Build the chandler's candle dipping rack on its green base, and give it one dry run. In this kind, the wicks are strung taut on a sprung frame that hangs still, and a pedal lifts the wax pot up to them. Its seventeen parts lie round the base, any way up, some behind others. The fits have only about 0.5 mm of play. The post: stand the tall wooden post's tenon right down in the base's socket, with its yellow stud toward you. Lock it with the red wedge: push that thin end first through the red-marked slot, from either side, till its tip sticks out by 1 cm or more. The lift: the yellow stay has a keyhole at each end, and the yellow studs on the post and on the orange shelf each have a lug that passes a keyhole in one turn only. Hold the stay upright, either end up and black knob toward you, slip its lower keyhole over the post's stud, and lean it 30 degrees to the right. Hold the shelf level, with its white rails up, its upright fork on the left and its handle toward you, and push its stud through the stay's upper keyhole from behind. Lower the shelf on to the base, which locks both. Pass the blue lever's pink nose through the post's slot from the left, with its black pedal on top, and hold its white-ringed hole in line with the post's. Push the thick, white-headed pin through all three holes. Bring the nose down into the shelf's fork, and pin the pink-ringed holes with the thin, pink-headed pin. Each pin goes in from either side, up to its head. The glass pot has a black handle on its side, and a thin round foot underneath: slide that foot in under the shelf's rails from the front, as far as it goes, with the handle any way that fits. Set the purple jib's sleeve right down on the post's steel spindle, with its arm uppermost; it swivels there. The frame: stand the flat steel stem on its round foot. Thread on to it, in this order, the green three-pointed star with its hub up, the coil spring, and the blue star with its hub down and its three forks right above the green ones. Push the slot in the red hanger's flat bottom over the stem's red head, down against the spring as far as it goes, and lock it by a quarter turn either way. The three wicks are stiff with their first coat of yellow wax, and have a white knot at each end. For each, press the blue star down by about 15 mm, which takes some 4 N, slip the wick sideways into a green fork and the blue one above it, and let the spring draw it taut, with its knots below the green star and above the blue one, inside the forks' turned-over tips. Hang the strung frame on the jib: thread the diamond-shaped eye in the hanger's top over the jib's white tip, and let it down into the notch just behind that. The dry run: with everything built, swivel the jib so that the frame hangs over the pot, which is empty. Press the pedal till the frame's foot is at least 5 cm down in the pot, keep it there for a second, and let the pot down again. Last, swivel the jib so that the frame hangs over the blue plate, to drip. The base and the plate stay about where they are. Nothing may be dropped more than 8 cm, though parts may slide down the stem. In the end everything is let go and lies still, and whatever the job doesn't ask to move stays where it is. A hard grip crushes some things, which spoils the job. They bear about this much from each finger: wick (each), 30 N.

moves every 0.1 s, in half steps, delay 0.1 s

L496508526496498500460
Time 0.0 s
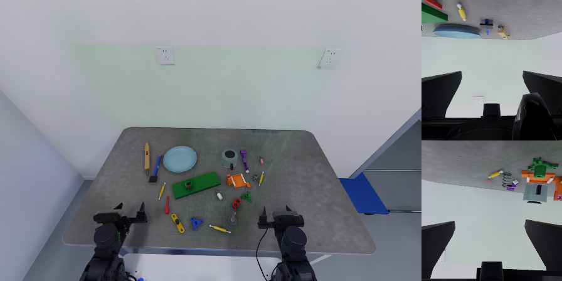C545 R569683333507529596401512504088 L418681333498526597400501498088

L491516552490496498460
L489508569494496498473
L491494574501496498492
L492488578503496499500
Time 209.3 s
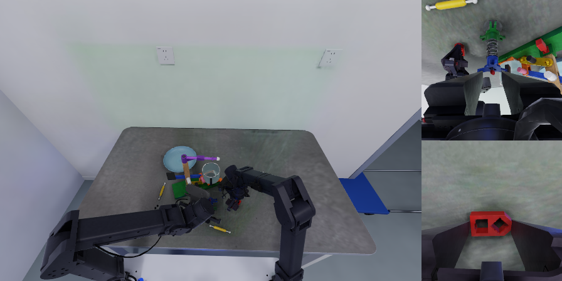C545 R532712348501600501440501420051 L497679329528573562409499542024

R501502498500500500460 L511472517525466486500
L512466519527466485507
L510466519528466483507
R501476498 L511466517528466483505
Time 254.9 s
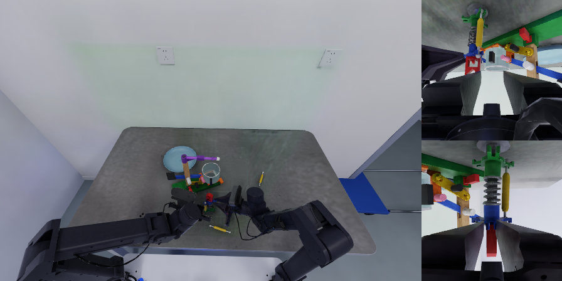C545 R503686339410527535463500407014 L487675332528563573407501536029

R499496504499530502490 L463468524473484509500
R500496504499532504490 L458472520472484511500
R499496504500536504490 L454468521467482513500
R499496504501530503490 L459468519472484511500
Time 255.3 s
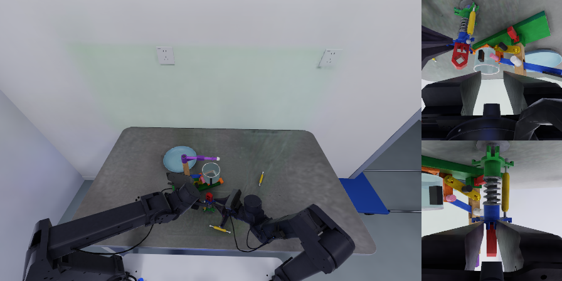C545 R502686339418527551447500415014 L482667338520575564404502527029

R500494504501534503490 L456472513470482510500
R499494504500538504490 L452468514464480510500
R500494504500532504490 L460474509473484509500
R502494505500534504490 L461480507473482509500
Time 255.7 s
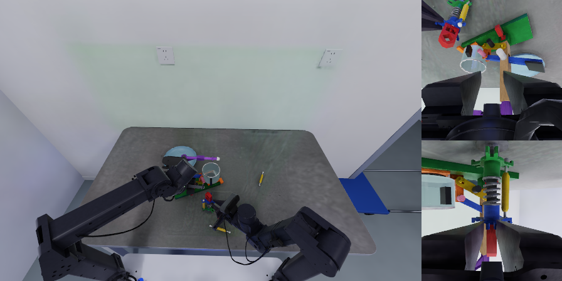C545 R501686339430527566432500427014 L476657344511585552401504515029

R500496504499540502490 L464476510466478511500
R499496504499546504490 L464470523462472509500
R500496506499548504490 L468478518460470510500
R500496506500548504490 L476496502470480510500
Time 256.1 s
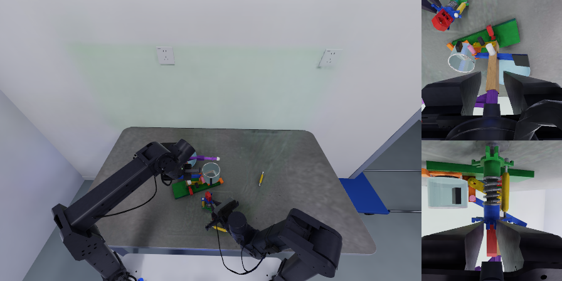C545 R499686339447527580417501445014 L472650350503593538400503501029

R500498504500550504490 L481508488482492508500
R502498505500550504490 L488508487492498505500
R502500505499550502490 L492506493496498505500
R502502505499548502490 L491504495498498506500
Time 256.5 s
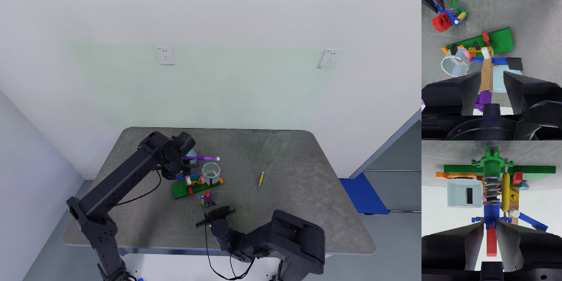C545 R498686340471526592405501470014 L471650350500596529400502495029

R503504503501548503490 L491504495498498506500
R506506502501532503490 L493504497
R509506499501516503490 L494502500
R509504499500506500514 L496502500
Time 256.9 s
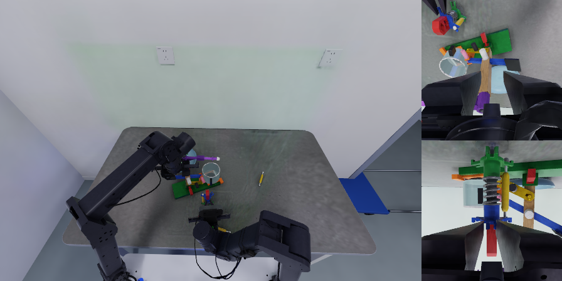C545 R497686340492526596400500491014 L470650350499596528400500494029

R507504498501504498513
R507504498501504498511
R506500500
R504498500
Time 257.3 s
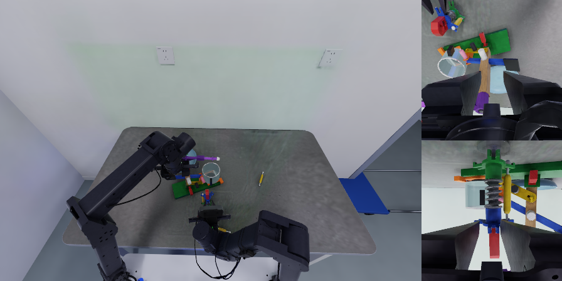C545 R497687340493526596400500493025 L469650350498596528400499494029

hold
hold
hold
hold
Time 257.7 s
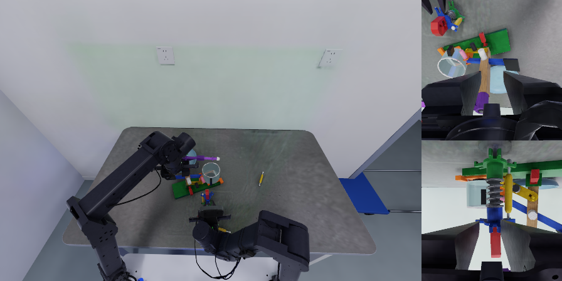C545 R498687340494525597400500494025 L469650350498596528400499494029

R500498496
R501496492
R503492469496498499500
R504490450495498496500
R507502458485490488500
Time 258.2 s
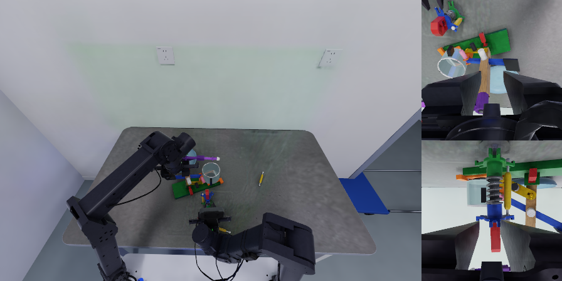C545 R498685337493526596400499493025 L469650350498596528400499494029

R512516475477486481500
R509524486471480476508
R507526488468478473508
R506524489467476475505
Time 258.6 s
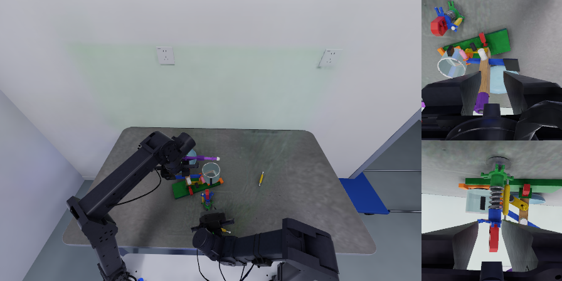C545 R500687332489540591402509484030 L469650350498596528400499494029

R506522489469476473500
R505524487469474473500
R503522486469474473500
R505520487468474473500
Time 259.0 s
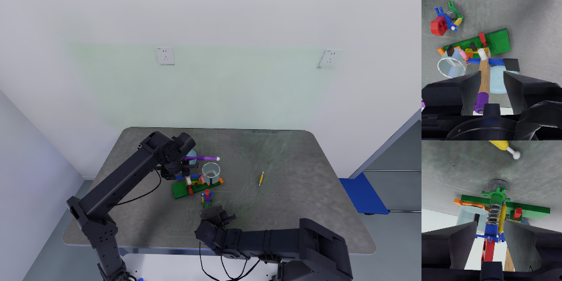C545 R501691330484558580407518468032 L469650350498596528400499494029

R507520488467476475500
R507520488467476475500
R508520486469474475500
R506518485469474475500
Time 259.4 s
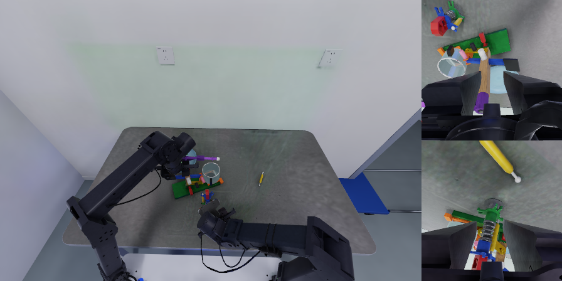C545 R502695328485574566414524454032 L469650350498596528400499494029

R506518485469474475500
R508518486469474475500
R508520484467474475500
R508518484467474475500
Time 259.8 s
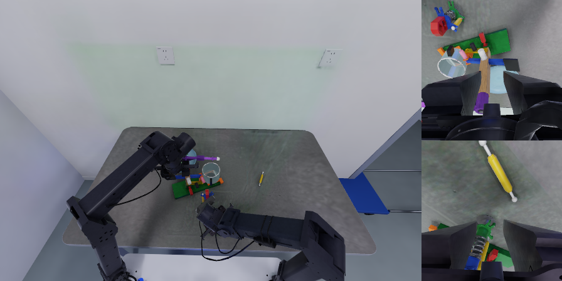C545 R504698325489587548426525438032 L469650350498596528400499494029

R508518484469474475500
R510518485469474475500
R510518485466474476500
R510516485466476476500
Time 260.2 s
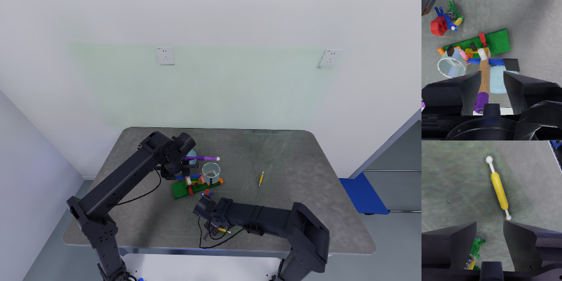C545 R506702323498595530440523423032 L469650350498596528400499494029

R511516483466476476500
R511514483470476478500
R511512483471478480500
R509508486476482484500
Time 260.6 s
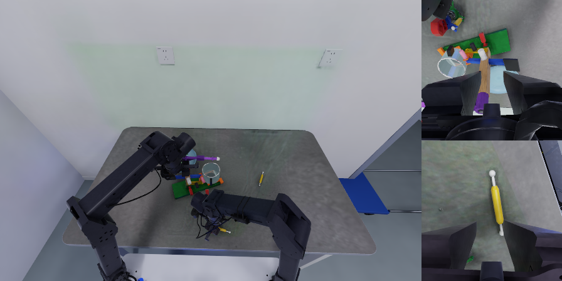C545 R508705321511599510456514412032 L469650350498596528400499494029

R509508488476484484500
R509510486475484482500
R508510486476484484500
R507504488484490492500
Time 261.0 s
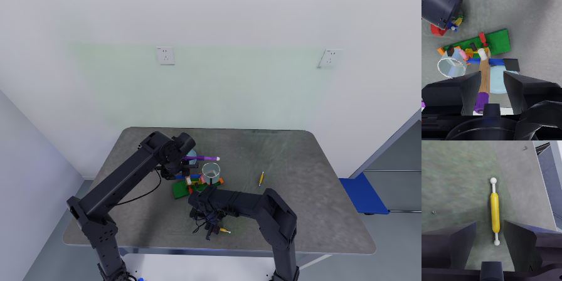C545 R509707320520598500464508407032 L469650350498596528400499494029

R503498493491496496500
R502498494
R500500494
R500500494
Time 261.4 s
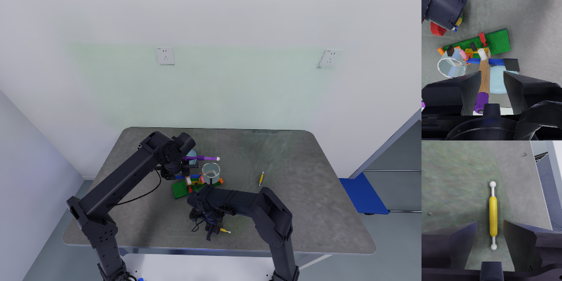C545 R509707319524597496468504405032 L469650350498596528400499494029

R502500494
hold
hold
hold
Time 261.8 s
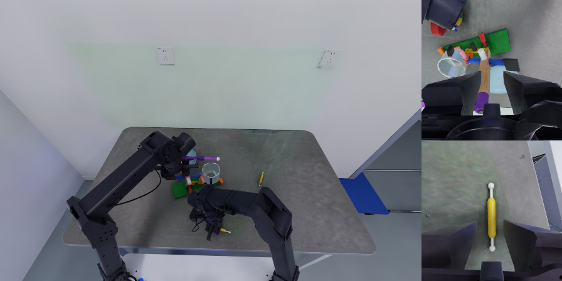C545 R510707318524597495468503405032 L469650350498596528400499494029

hold
R503514499
R505528498
R504526500
R502520501
